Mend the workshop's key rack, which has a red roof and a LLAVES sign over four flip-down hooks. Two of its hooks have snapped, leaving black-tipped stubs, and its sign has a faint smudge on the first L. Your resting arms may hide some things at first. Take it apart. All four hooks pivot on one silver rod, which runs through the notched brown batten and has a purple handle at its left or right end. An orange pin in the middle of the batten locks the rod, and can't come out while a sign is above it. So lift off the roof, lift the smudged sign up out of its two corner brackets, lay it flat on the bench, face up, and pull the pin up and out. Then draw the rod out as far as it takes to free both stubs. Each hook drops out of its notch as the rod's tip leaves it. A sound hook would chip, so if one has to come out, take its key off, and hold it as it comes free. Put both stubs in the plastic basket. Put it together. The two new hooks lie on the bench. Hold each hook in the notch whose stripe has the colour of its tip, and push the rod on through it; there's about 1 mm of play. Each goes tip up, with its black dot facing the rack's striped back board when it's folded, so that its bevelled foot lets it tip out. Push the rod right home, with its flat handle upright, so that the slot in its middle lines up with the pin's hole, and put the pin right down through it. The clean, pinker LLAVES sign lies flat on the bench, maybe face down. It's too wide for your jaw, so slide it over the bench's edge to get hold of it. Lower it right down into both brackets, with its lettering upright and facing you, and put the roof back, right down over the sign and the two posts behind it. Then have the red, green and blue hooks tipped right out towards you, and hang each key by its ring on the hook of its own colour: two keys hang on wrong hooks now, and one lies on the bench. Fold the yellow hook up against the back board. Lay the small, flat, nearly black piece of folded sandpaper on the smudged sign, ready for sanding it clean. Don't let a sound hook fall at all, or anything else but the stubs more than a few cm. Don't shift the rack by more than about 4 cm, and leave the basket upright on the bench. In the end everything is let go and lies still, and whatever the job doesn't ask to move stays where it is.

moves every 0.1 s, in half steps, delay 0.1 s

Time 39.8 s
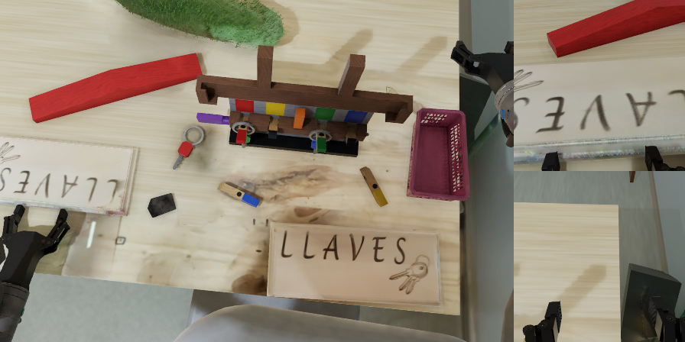C575 R593666348505556583600497497072e591658218 L407705289509532594600500491071e423631169

L503500519
L503500519
L503500514
L502500508
hold
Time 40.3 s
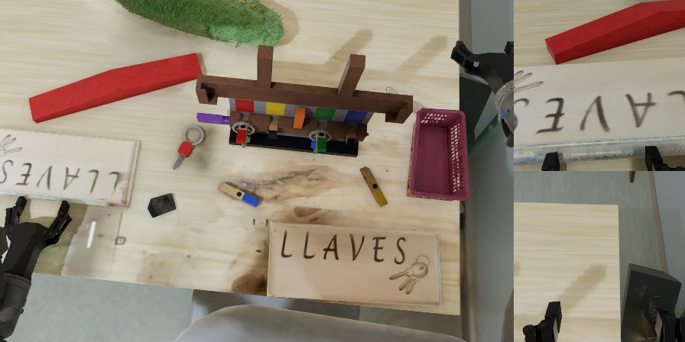C575 R593666348505556583600497497072e591658218 L407705292509531594600500491071e423631169

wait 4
L521458489
L542416477497504499500
L557430488492510498500
L561462508485514497500
L568474520484516495500
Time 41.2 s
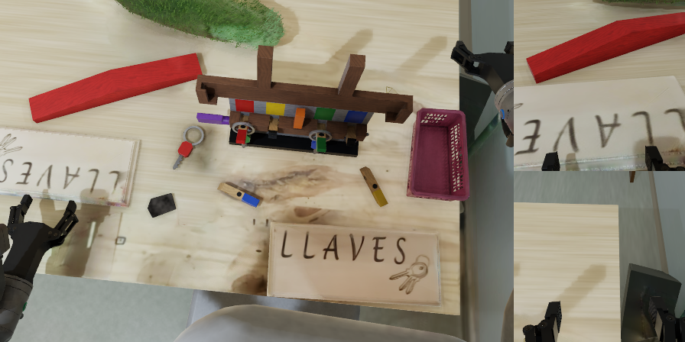C575 R593666348505556583600497497072e591658218 L418694291515538591599497485071e422624165

L542480514492510498500
L541488517492512498500
L553494522484514495500
L569486531484518495500
L569486531484518495500
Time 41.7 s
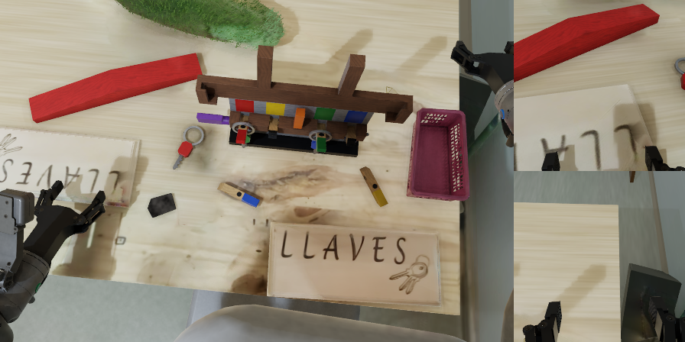C575 R593666348505556583600497497072e591658218 L432691296528549583596491473071e415622169

L571486530483518493500
L571486530484518495500
L544488522492512498500
L544490519494510497500
L559496516487512498500e485532540
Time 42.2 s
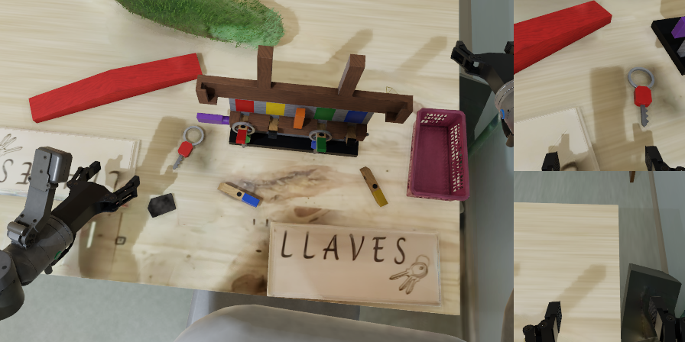C575 R593666348505556583600497497072e591658218 L446690301539558572592483464071e407627179

L576488523486516496500
L552488520494510497500
L551492516496508500500
L564498509491508500500
L579492512493510499500
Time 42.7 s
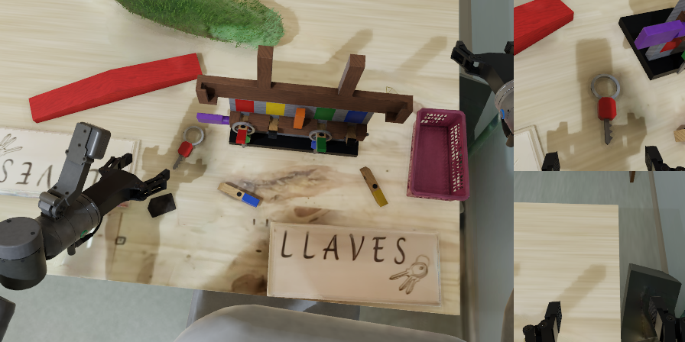C575 R593666348505556583600497497072e591658218 L461690304545564561588479457071e405634189

L555492509496508500500
L556494504496506502500
L564500502497504504500
L581498499496506502500
L556498499
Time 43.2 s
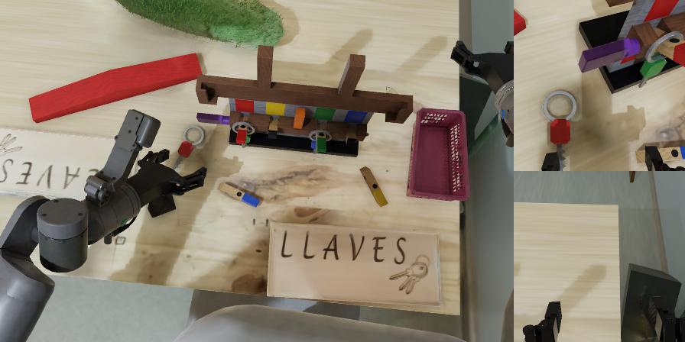C575 R593666348505556583600497497072e591658218 L476690305546569556586480454071e408643198

L557494501498504501500
L564502500497502504500
L581498499499504503500
L558496498e519524535
L558498498498504501500e519522540
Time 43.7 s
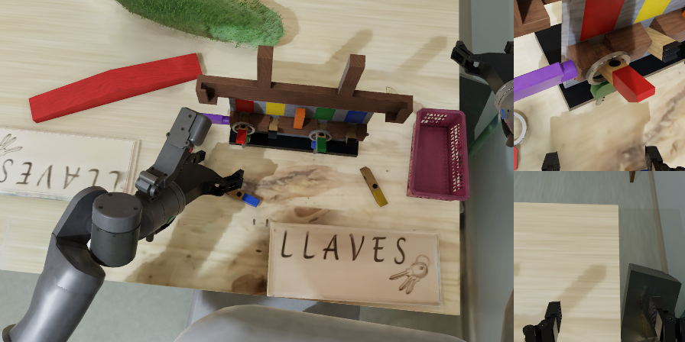C575 R593666348505556583600497497072e591658218 L491690304545571553586481452071e417653206

L563504498496504505500
L582500497495504503500
L558496498
L557496501504502500500e518514533
L563502503506500503500e520512537
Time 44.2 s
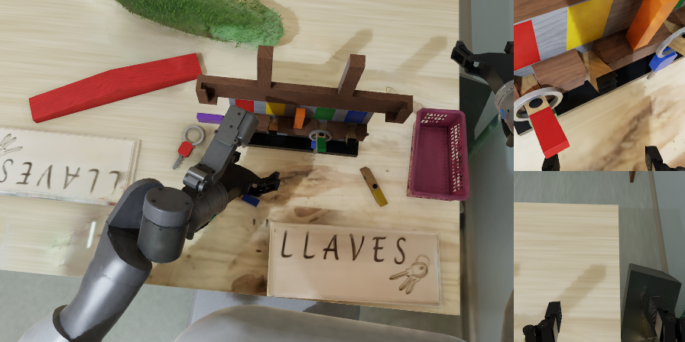C575 R593666348505556583600497497072e591658218 L505691304543574552586485451071e426660213

L579502499508500502500
L558500498
L550500500512498498488
L544498510521492498488e500500513
L550500500520494496492e502502512
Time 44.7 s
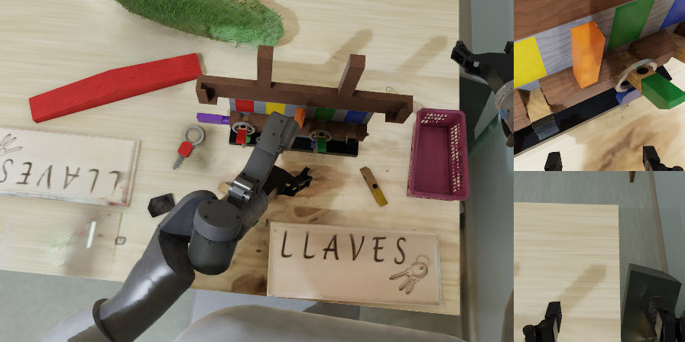C575 R593666348505556583600497497072e591658218 L519690306541567562587491452061e431662218

L527502499511498499500
L521502500514496497491
L521496509522492495491
L523504501519494497494
L512506498510496497500
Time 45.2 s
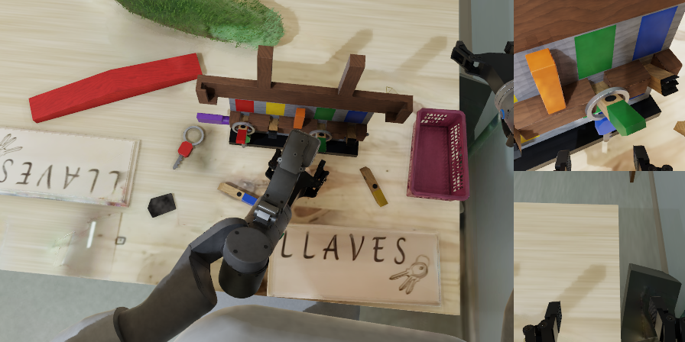C575 R593666348505556583600497497072e591658218 L525689308539554575590497456051e431662219

L512504501510496497491
L511500503512494498491
L514502501514494497494
L517500502514494497500
L514504501511496499500
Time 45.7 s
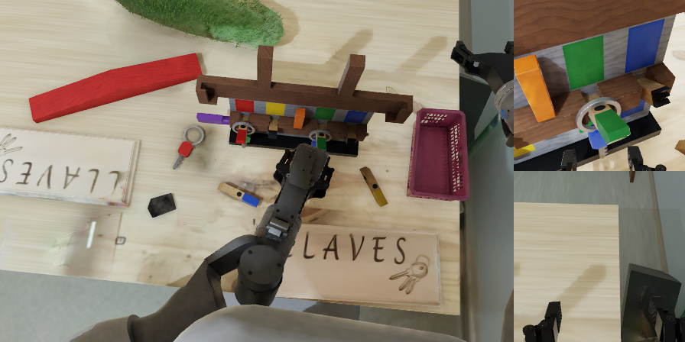C575 R593666348505556583600497497072e591658218 L528689309536544582592500460043e433663218

L509502500
hold
hold
hold
L502506512499494498500
L505512522499492498500
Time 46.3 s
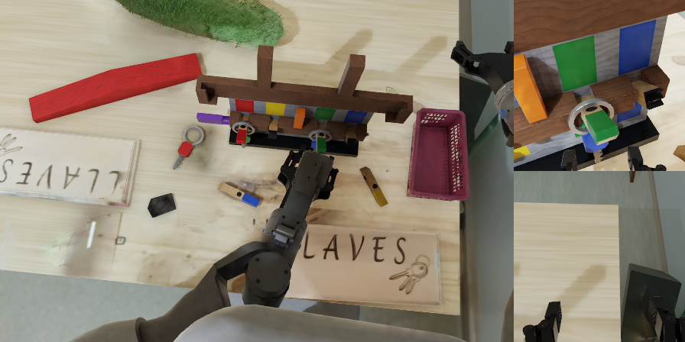C575 R593666348505556583600497497072e591658218 L529689310535542584592501462043e435663218

L506510524499492498500
L501506515
L501506511500496500500
L502508512500494500500
L503506514499494498500
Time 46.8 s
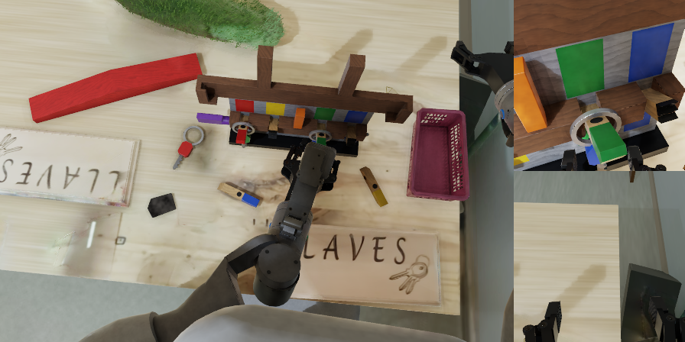C575 R593666348505556583600497497072e591658218 L530691314530542585594500466043e439664219

L503506514499494498500
L501506515
L501506511
L501502506500498500469
L501502502500498500469
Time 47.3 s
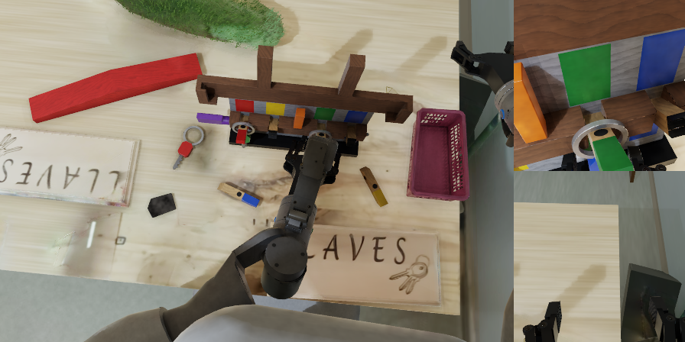C575 R593666348505556583600497497072e591658218 L530693316528542586595500469033e442665220

L500500500500498500479
L500500500500500500490
L500500500499500498490
L500500500500500500490
hold
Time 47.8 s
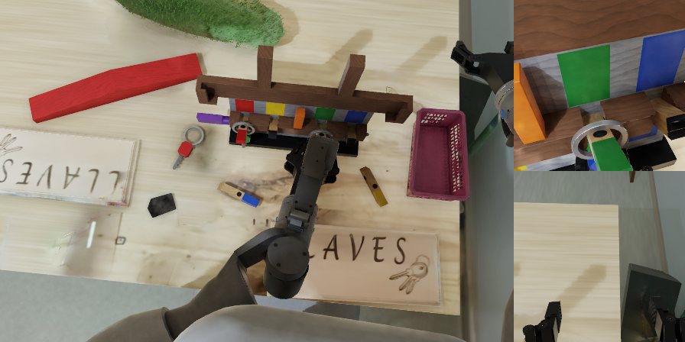C575 R593666348505556583600497497072e591658218 L530692316528542586595500470023e442665220

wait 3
L499492489488506504490
L498482479477514508490
L497474472475516509490
L496472471475516509490
L494470467479512507490
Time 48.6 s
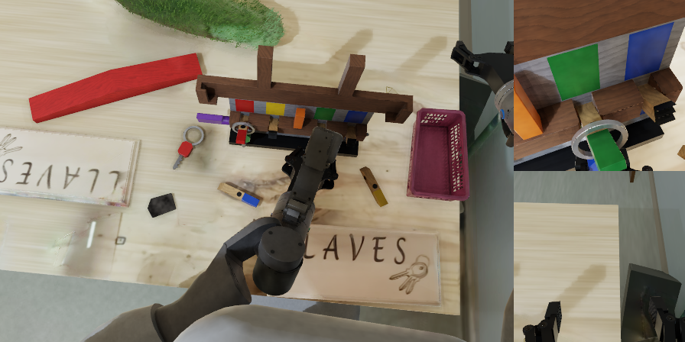C575 R593666348505556583600497497072e591658218 L529690310532559574591501459023e442665220

L494466467482510505490
L496470463487508505490
L496470463490506503490
L488494470489518501490e462494518
L476516481489530501490e415484548
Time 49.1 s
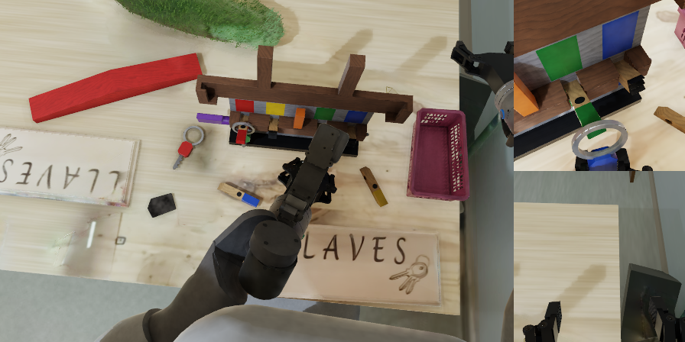C575 R593666348505556583600497497072e591658218 L529685300538570561586497450023e442664220

L464524497493532508490
L474522494493532508490
L485522492491534509490e426464578
L486522494492534511490e431456591
L487522500496534514490
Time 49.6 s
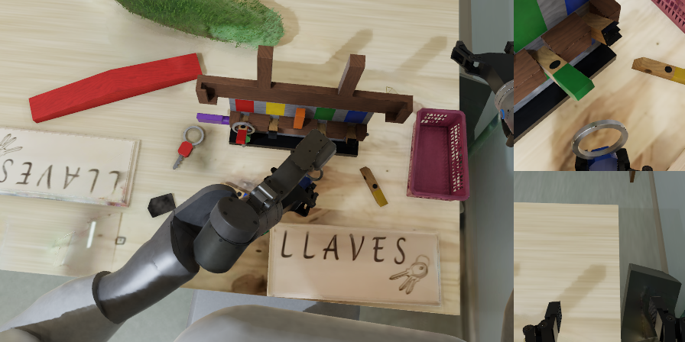C575 R593666348505556583600497497072e591658218 L523691297548577541567497426023e425658235

L491522496496534514490
L495528496496534514490
L496532497496532514490e471440590
L502532504496520509490e485452574
L505528513500508504490
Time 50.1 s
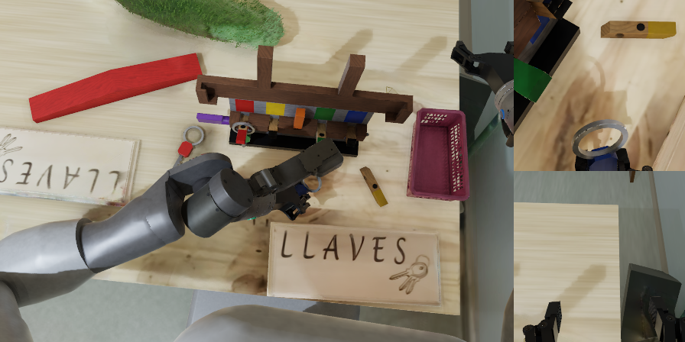C575 R593666348505556583600497497072e591658218 L523699296549584525546499411023e417647252

L507520505
L508516502
L510514502e503486523
L507518501e503484526
L500516500
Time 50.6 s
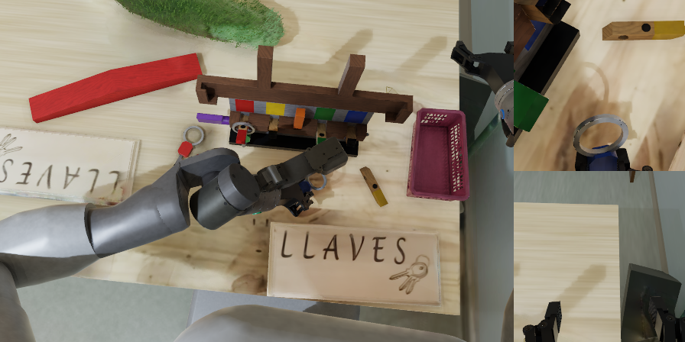C575 R593666348505556583600497497072e591658218 L525702297550583524545499411022e417644258

L500518500
L501520502
L503522501e505490518
L502518499e503488519
L499512498499502503515
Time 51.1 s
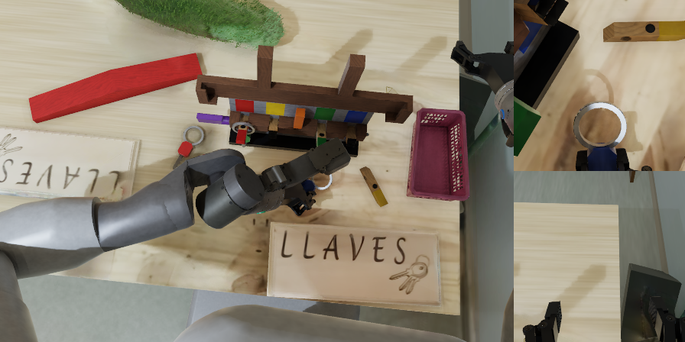C575 R593666348505556583600497497072e591658218 L527705298550583524545499411022e418643261

L496508497499500503515
L499502498498500501512
hold
hold
hold
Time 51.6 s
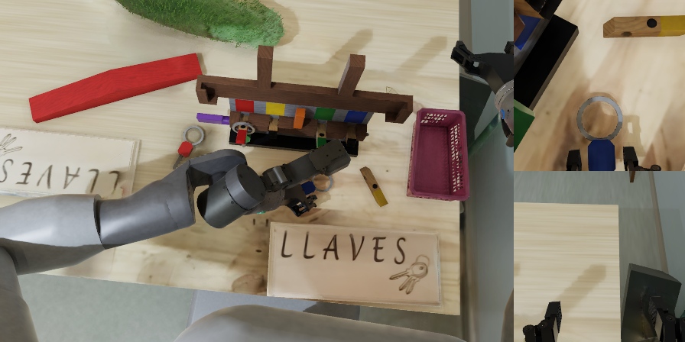C575 R593666348505556583600497497072e591658218 L526706297549584524545499410035e417641262

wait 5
L487470493
L478440489
L454452495502502504500
L435480494501502506500
L427496496498502508500e445442500
L431496494497502506500e446438502
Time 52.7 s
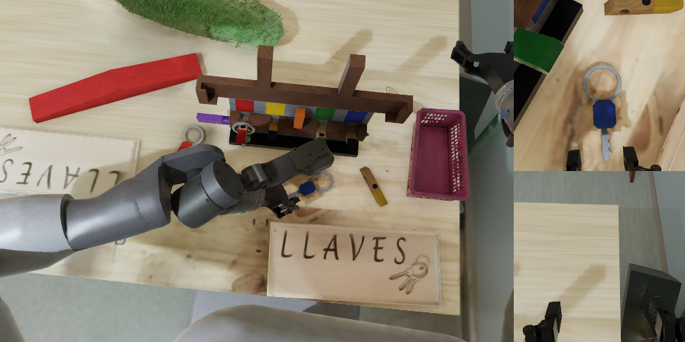C575 R593666348505556583600497497072e591658218 L514699294546586520543498410035e409635260

L427494499500504509500
L431496494498504508500
L430494497498502508500
L427494499499502507500
L430494497499502507500
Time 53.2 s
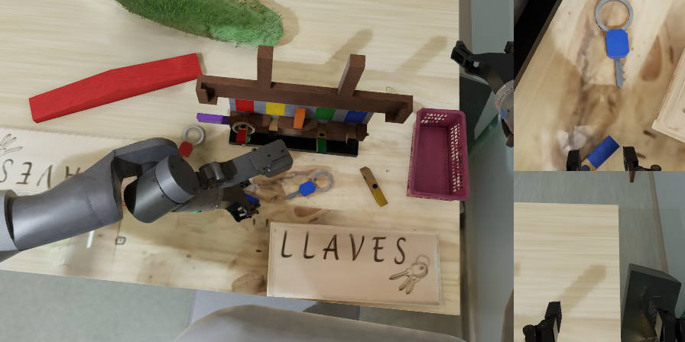C575 R593666348505556583600497497072e591658218 L497698292541590517540498409035e398622256

L430494497499502507506
L428492498499504507506
L428494498498502510500
L431492498498502510506
L431492498499504507506
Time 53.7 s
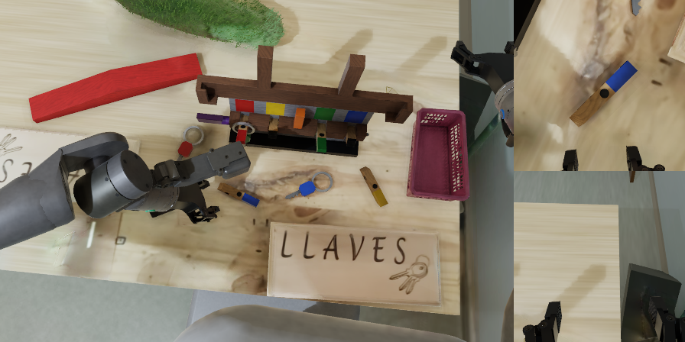C575 R593666348505556583600497497072e591658218 L480697290535593513538498408043e390610249

L434492499501502506500
L457494500
L468494499500502504506
L468494499499502503505
L467496502499502503500
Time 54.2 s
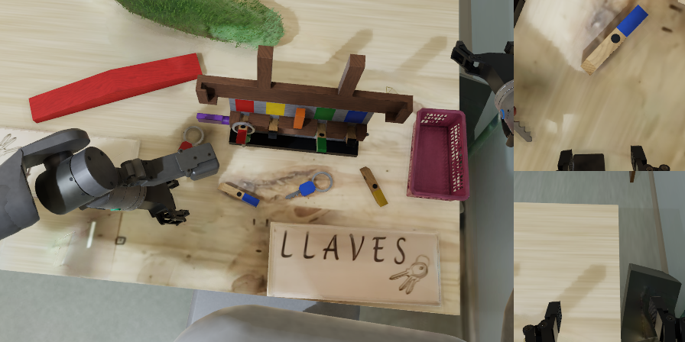C575 R593666348505556583600497497072e591658218 L468696290532594511537499407051e386603244

L473498501
L479498502502500504500
L480498501
L484496500
L485496501501502502500
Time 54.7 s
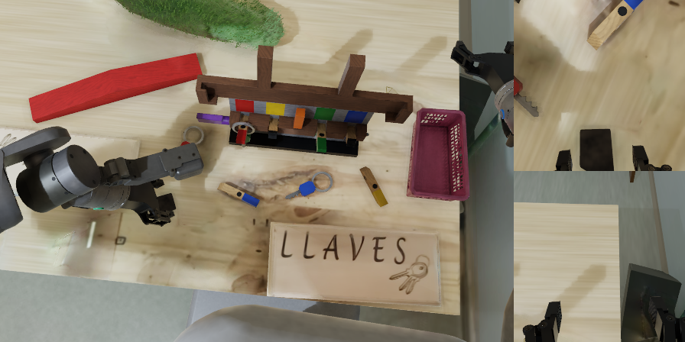C575 R593666348505556583600497497072e591658218 L463695290530595511536499407051e385599241

L485498501
L488498502
L492498502
hold
hold
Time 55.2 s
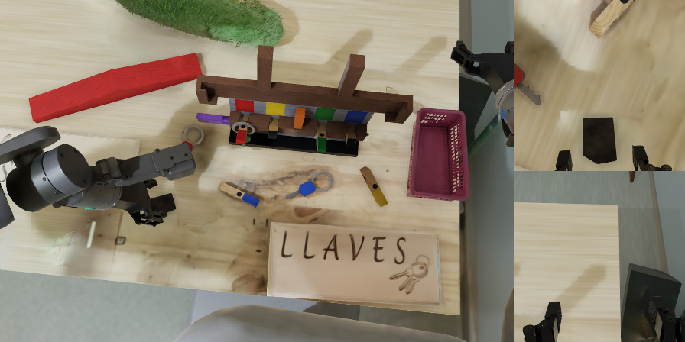C575 R593666348505556583600497497072e591658218 L460695290529595511536500407051e384598240

hold
L498518501501502502500
L496534500500504500500
L498540496
L495534496498502501500
L498526496
L499520498500502500500
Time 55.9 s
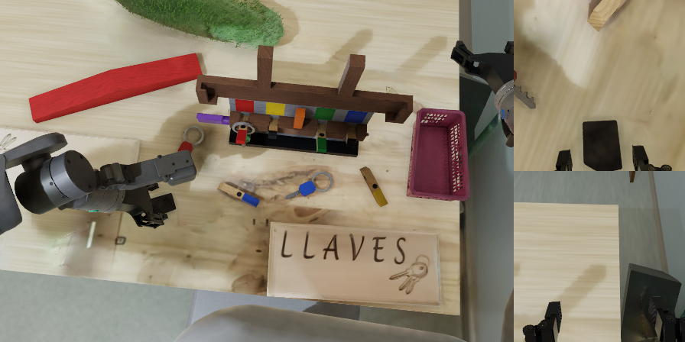C575 R593666348505556583600497497072e591658218 L460702290529595510533500406051e385600241

L500512500
L499512498
L500514500
L500516500
L500516500
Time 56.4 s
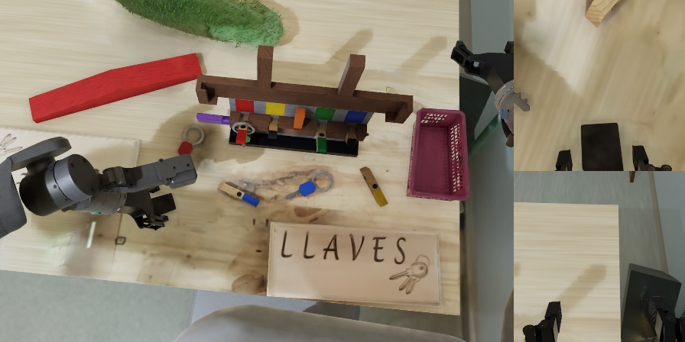C575 R593666348505556583600497497072e591658218 L459706290529595510533500405051e385602242

L499512498
L501506497498502501473
L499504498498502501473
L499504498498500501481
L498504496500498500492
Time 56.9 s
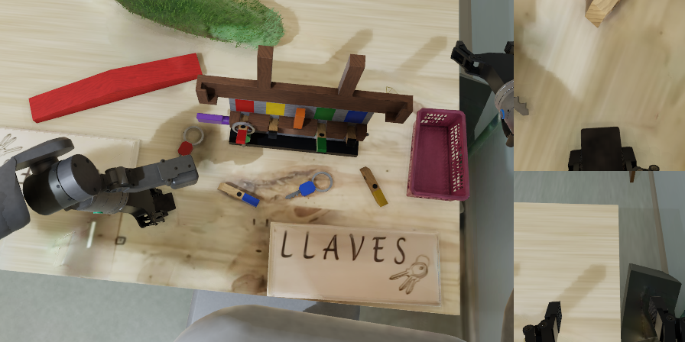C575 R593666348505556583600497497072e591658218 L460707290529595510532500405033e386602243

L498504496500498500492
L498504496498500501492
L498504496
L498504496
L498504496
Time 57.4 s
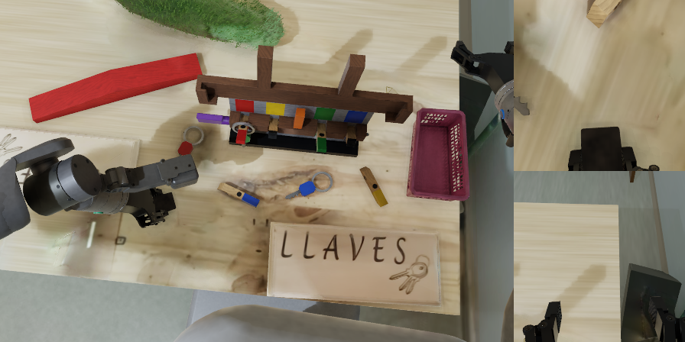C575 R593666348505556583600497497072e591658217 L460707290529595510532500405033e385602242

L498504496
L498504496
L498504496
L498504496
L498504496
L498504496
L498504496
L498504496
L498504496
L498504496
R490518478494498492500 L493474499498502501490
R483534455486496483500 L487444500498506501490
R476546443482494480500 L487424514503506501490
R473544442482492480500 L468450524504514500490
R473544442481492481500 L447474533504522498490
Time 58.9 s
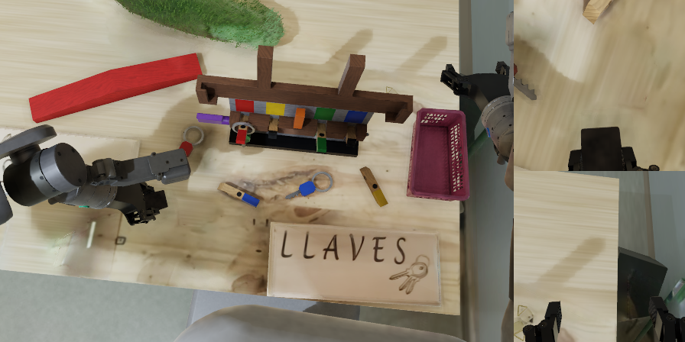C575 R589673338510564576599484501072e593657213 L457696290530595507525499403033e384597239

R473542442482492480500 L430488535501524502490
R465538444484490483500 L435492535501522502490
R463538443486486483500 L438496533502522499490
R460534447486484483500 L437498531502522499490
R470524461490488490500e539476497 L454498525501514502490
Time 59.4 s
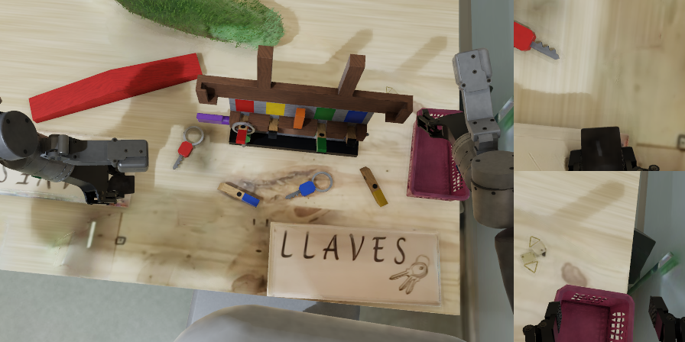C575 R580683324513572568595471513072e603653208 L441695297532595500503499400033e384594236

R465514469494486492500 L457498525501514502490
R452514465493480495500 L451498526502522499490
R438518456493476495500 L438498533503522501490
R462510471495484496500 L459498524501514502490
R455508474496482500500e532474508 L474508519500510500490
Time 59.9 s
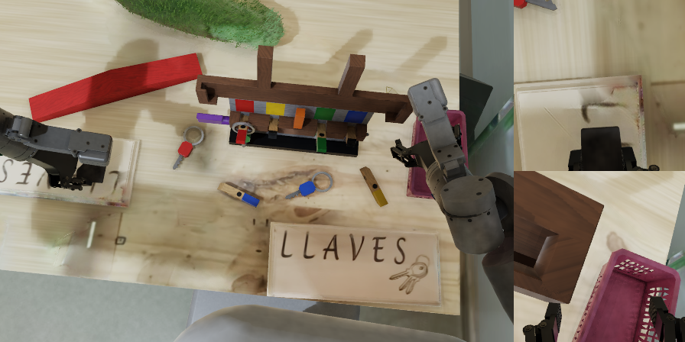C575 R570687315507575565590468528072e611648207 L429695303530595496488499401033e384596238

R444506471496476502500e542464514 L476518515502510499490
R438502470498472501500 L472524515500510500490
R435504467496472502500 L483526507500506500490
R436502469498474501500 L495526503
R436502469498474501500e524470528 L500526500
